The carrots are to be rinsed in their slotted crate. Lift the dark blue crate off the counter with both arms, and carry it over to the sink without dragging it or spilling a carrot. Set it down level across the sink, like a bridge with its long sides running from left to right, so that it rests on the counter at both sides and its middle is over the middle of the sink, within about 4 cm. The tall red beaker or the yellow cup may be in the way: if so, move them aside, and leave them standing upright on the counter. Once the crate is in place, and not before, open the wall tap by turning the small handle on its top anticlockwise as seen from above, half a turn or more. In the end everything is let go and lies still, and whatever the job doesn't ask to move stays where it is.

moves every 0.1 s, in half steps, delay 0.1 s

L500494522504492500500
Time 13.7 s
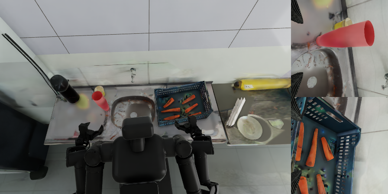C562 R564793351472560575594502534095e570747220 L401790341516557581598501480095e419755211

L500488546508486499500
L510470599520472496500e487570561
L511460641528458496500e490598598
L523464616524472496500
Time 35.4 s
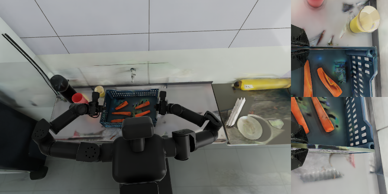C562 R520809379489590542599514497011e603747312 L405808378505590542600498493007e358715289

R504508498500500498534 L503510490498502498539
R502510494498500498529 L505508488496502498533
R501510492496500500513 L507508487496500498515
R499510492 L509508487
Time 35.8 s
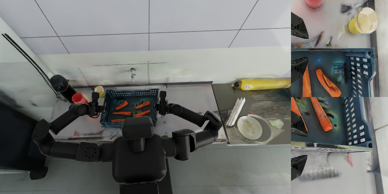C562 R521809380490589544599513497042e603746312 L404808378504590544600498494043e358715289

R500508494 L511510487
R498506496 L507510489
R498504496 L505506490
R500504496 L504504494
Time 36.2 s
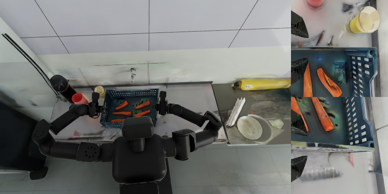C562 R521810380490590543599513497044e603747312 L405809377505590543600497494045e358715289

R500502498 L502502496
hold
hold
hold
R503480490500500500505 L498488494500500500515
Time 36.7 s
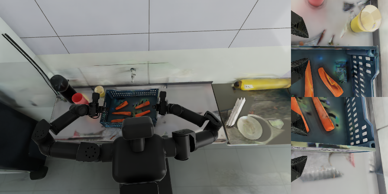C562 R521810380490590543599513497044e603746312 L405809377506590542600497493045e358715288

R506460480500500500505 L497474488500500500515
R501424488502500500519 L495444482500500500511
R495400494502500500517 L496422476
R474382526506502502513 L494412475
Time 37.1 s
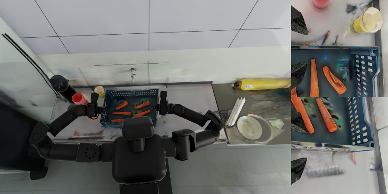C562 R521798375490591540599512496060e603743315 L404801371506591540600497494059e357714283

R460378551508504505505 L494414473
R432384571509514513500e460450591 L495432484
R419392578509524517500e456418601 L497452492
R417394582511526515500 L498476498
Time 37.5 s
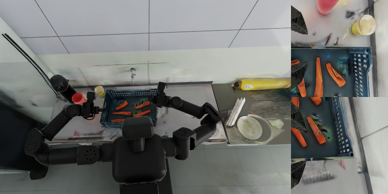C562 R512781384489590542598518487064e598738326 L404789366506591541600497493059e356713276

R413394585513528517500 L498490502
R407400581510528519500 L498496502
R407402577509528517500e414418575 L500496502
R409412577509524517500e409430563 L500496504
